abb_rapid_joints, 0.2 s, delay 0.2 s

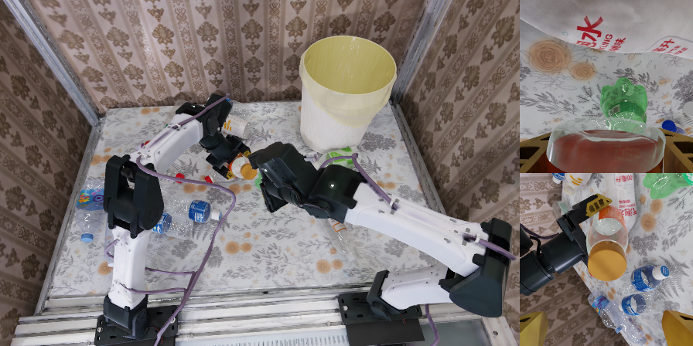R joints 54 76 72 -39 17 110, 259 -27 262, 64 40 -66, -61 -27 -75, 74. L joints -30 128 114 -65 22 -70, 398 33 109, -3 -42 -91, 66 -68 30, 54. Camera -117 -11 860, 54 -2 -84, -7 -100 -2
T_ROB_R: MoveAbsJ [53.6,76.3,71.5,-38.8,16.7,110.4], vmax, fine, tool0;
T_ROB_R: g_MoveTo 74.2;
T_ROB_L: MoveAbsJ [-30.0,127.5,113.7,-65.1,22.5,-70.4], vmax, fine, tool0;
T_ROB_L: g_MoveTo 54.5;

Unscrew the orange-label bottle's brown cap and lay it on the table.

T_ROB_R: MoveAbsJ [53.1,80.0,73.3,-36.7,18.4,109.9], vmax, fine, tool0;
T_ROB_R: g_MoveTo 73.4;
T_ROB_L: MoveAbsJ [-30.4,123.2,112.1,-66.3,23.1,-72.3], vmax, fine, tool0;
T_ROB_L: g_MoveTo 14.3;
